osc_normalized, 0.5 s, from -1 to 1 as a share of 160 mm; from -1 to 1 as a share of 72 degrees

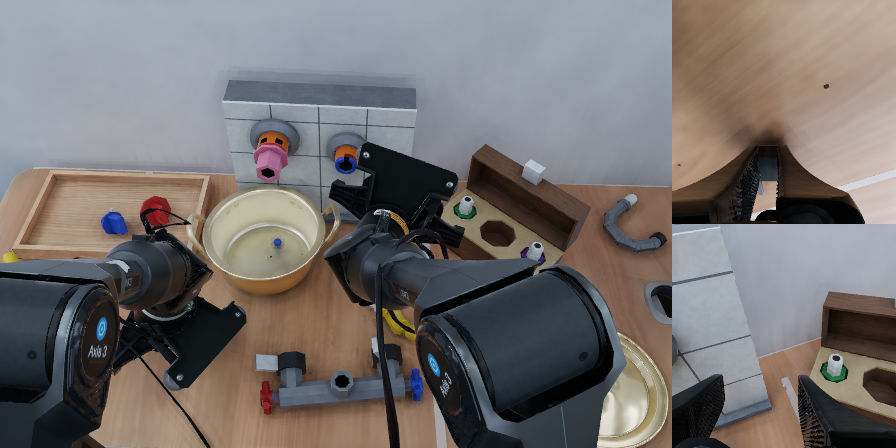R 396 -100 137, 86 -24 -44, -32 -94 -11, 51. L 239 215 16, 19 33 -93, -87 50 0, 14. Camera -133 -41 702, 64 4 -77, 6 -100 0

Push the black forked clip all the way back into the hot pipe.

[0.205, -0.392, -0.165, -0.067, 0.065, -0.130, 0.32, 0.012, 0.000, 0.211, 0.000, 0.000, 0.000, 1.00]
